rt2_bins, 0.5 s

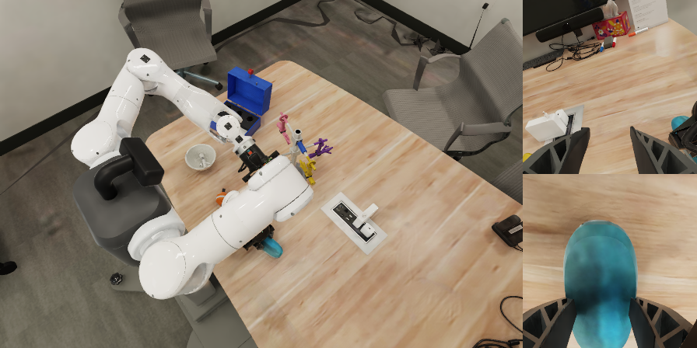R 276 -174 59, 17 -28 -94, 97 23 11, 39. L 385 -87 234, 10 -91 -41, -95 4 -32, 33. Camera 44 -447 1146, 31 41 -86, 79 -61 0

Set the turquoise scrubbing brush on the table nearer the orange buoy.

0 128 127 121 128 128 128 156 128 128 128 128 128 128 152
